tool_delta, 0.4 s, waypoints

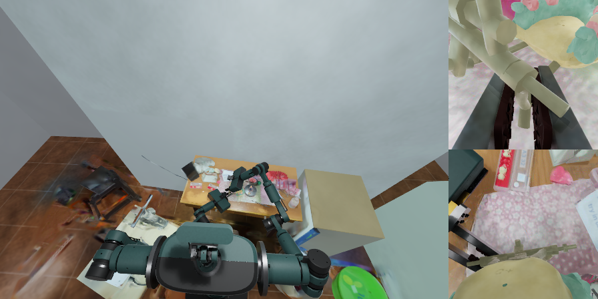R 28 1064 565, -54 83 15, 28 1 96, 86. L 39 1155 533, 73 34 60, 63 1 -77, 8. Camera 1177, 0 78 63, 100 0 0

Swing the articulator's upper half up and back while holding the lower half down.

R493500492504510495499 L498502500499499499492
